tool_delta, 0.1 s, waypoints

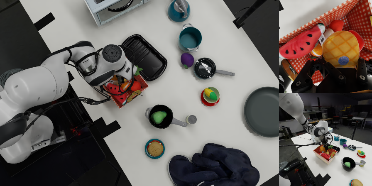R -99 1272 241, -1 100 -1, -20 1 98, 70. Camera 1375, 0 99 11, 100 0 0

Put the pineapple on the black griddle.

R497500436499499500460
